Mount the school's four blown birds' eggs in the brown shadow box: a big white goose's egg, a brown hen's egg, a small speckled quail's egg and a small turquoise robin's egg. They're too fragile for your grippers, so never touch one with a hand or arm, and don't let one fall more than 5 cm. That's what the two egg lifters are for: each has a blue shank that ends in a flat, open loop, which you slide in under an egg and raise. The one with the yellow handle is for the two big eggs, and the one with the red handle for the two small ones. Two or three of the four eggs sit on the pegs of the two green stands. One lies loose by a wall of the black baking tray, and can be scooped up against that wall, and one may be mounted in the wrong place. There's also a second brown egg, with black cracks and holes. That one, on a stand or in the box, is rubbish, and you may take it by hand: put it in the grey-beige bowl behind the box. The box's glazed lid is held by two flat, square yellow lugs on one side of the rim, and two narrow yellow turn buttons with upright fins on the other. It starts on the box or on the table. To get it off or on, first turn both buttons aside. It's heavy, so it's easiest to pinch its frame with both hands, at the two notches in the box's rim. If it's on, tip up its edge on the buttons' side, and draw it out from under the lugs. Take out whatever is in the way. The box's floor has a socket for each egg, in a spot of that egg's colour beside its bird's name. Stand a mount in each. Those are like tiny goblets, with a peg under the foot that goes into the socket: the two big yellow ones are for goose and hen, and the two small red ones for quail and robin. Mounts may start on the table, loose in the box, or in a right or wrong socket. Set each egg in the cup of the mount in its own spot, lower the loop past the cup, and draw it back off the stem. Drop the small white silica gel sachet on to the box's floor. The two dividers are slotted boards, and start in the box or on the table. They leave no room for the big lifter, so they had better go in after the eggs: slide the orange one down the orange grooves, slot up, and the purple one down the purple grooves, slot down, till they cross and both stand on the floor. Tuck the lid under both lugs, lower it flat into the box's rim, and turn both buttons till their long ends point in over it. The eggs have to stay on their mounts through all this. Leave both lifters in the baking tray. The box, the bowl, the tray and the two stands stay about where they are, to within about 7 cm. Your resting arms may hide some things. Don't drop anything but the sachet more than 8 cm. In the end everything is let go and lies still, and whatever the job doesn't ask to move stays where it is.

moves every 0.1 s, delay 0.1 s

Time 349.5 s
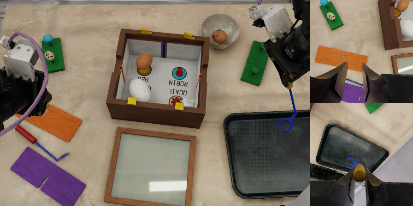C567 R577660334502599516583489555017 L433665329520565573596500474030

R533540477475496485490
R533541477475495485490
R531539479476495486490
R532541478476495486490
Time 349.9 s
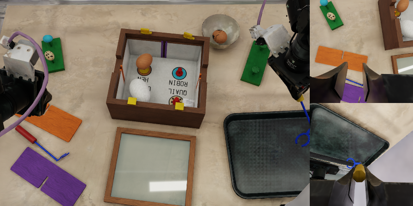C567 R586669329514599502580488559017 L433665329520565573596500474030

R533540479476495487490
R532539478476495488490
R533539478475494488490
R533540477474494488490
